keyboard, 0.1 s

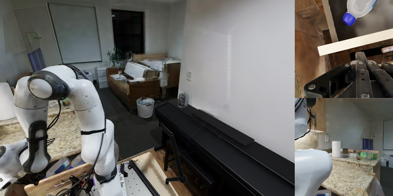R -637 765 510, -6 96 28, 97 -2 26, 0. Camera 757, 0 41 91, 100 0 0

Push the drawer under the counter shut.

> f11 i1 q1
